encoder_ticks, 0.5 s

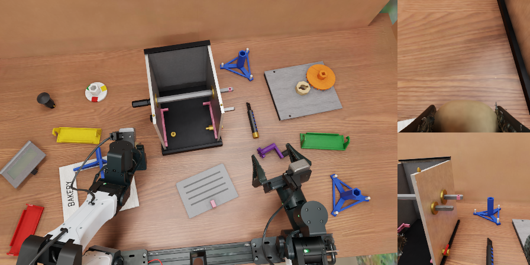R joints -2 2 1 0 -15 6, 240 -211 215, 97 24 0, 24 -97 -8, 92. L joints -16 81 27 10 -10 -10, 338 181 73, 72 -4 -69, -4 -100 2, 46. Camera 54 -9 947, 34 -2 -94, -9 -100 -1
2031,2068,2064,2049,1876,2113,92,1866,2970,2356,2166,1937,1931,46

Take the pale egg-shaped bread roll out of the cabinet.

2031,2068,2064,2049,1876,2113,92,1962,3155,2467,2287,2035,2041,43
